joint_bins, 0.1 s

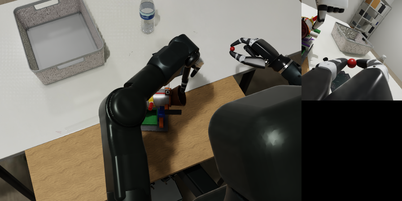R joints -24 -40 -16 0 -3 -5 37, 499 -306 267, 56 82 -12, 73 -42 53, 12, tips -22 58 215, -15 88 209, -21 60 145, -42 70 137, -64 81 133. L joints -112 6 -94 37 -16 -6 -49, 447 -125 247, -31 12 -94, 63 -72 -30, 77, tips 21 66 187, 14 160 182, 26 99 132, 45 106 120, 66 117 112. Camera -4 184 1107, 44 -18 -88, -38 -93 0

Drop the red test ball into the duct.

128 128 128 128 128 128 128 0 128 128 128 128 128 128 128 128 128 128 128 128 128 128 128 127 134 126 109 138 133 139 206 128 128 128 128 128 128 128 128 128 128 128 128 128 128 128
